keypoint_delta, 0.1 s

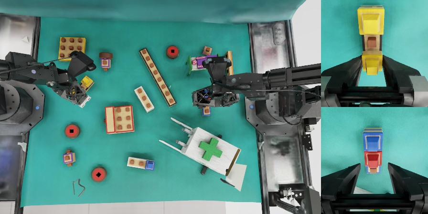R 216 771 160, 2 100 -2, 100 -1 8, 48. L -276 796 192, -1 100 0, 79 0 -61, 30. Camera 826, 5 98 18, 100 -5 0

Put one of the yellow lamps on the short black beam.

R500500500496500500505500501 L498504499472500519520500482
